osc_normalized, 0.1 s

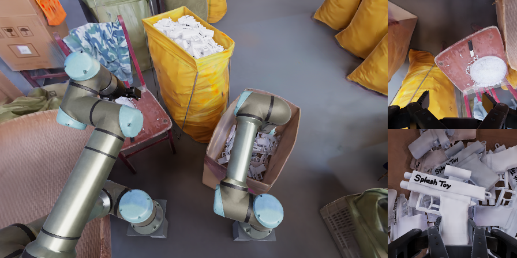R 619 -353 116, -20 -23 -95, 18 95 -27, 47. L 369 312 822, 48 -1 -88, 1 100 -1, 88. Camera -189 7 1419, 57 3 -82, 4 -100 -2

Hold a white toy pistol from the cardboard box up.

[-0.007, 0.008, 0.037, 0.000, 0.000, 0.000, 0.83, 0.000, 0.000, 0.000, 0.000, 0.000, 0.000, -1.00]
